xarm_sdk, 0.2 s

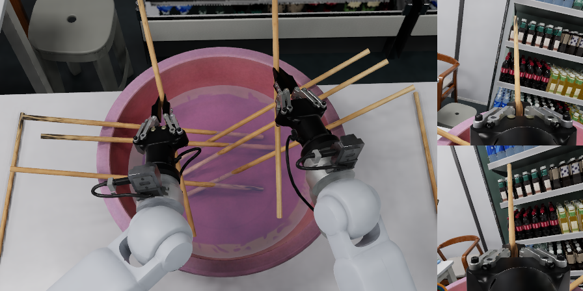R 751 -94 283, 96 27 -11, 24 -94 -25, 9. L 726 117 253, 97 -4 -22, 1 -97 22, 9. Camera 167 54 1150, 45 -3 -89, -7 -100 0
right.set_servo_cartesian([751.0, -93.7, 283.1, -114.7, -74.3, -50.3])
right.set_gripper_position(89)
left.set_servo_cartesian([726.4, 116.9, 253.5, 135.3, -71.6, 44.0])
left.set_gripper_position(87)

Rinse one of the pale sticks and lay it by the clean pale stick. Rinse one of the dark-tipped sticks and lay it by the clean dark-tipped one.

right.set_servo_cartesian([753.7, -141.0, 319.4, -130.0, -66.4, -42.7])
right.set_gripper_position(0)
left.set_servo_cartesian([733.4, 175.6, 295.3, 145.4, -64.1, 36.6])
left.set_gripper_position(0)
